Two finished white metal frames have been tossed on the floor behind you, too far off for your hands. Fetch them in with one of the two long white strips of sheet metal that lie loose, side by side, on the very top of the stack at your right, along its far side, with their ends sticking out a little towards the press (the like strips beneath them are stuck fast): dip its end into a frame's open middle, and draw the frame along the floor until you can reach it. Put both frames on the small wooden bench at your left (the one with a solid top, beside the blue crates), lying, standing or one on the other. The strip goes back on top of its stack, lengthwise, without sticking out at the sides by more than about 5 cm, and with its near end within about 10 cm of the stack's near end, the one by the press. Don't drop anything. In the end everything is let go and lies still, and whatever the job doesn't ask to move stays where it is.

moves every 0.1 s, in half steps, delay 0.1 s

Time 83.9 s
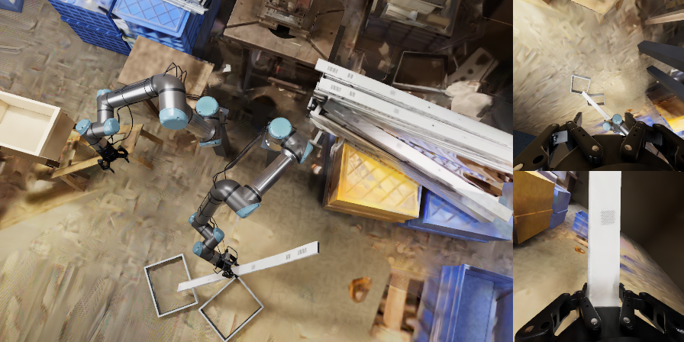C581 R471999200570552451478450416063 L326999338534581452582500558088

R390546566496528487490
R430532544498518492490
R462520528498510494490
R482514516501506496490
R494510508
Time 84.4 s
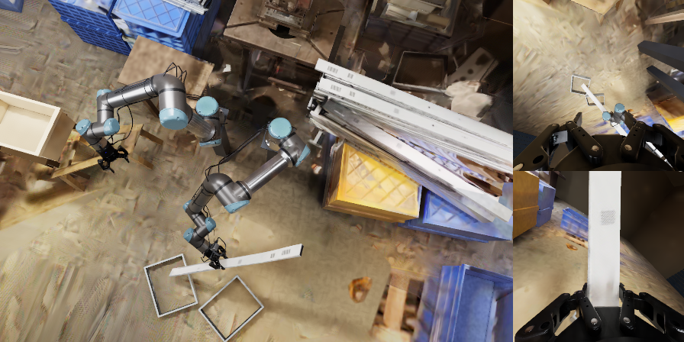C581 R457999208566548442466450421063 L326999338534581452582500558088

R499508504
R501506504
R503504503
R502504501
hold
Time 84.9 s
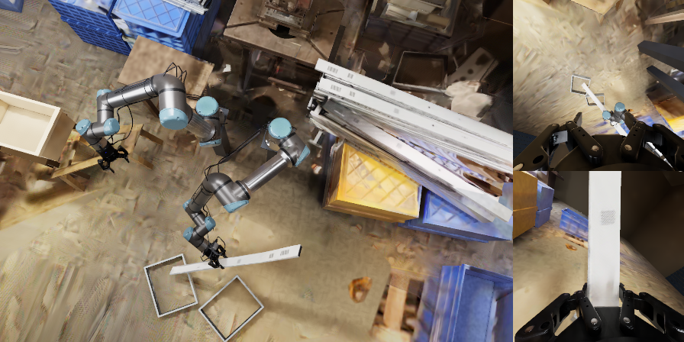C581 R457999209566547442465450421063 L326999338534581452582500558088

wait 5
R499510498
R498522499
R498534499
R497542497
R497544497
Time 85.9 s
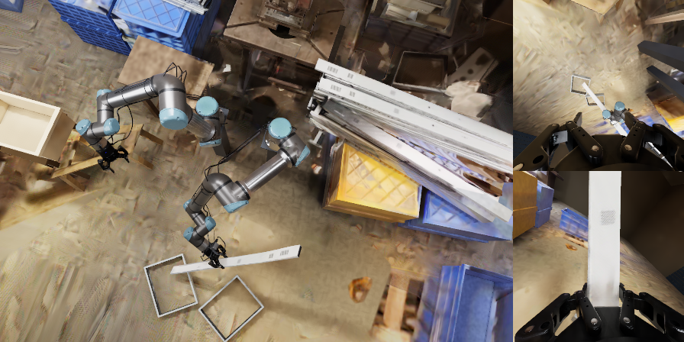C581 R457999209566547442465451420063 L326999338534581452582500558088

R498546499
R498548499
R498548501
R498550501
R499544502
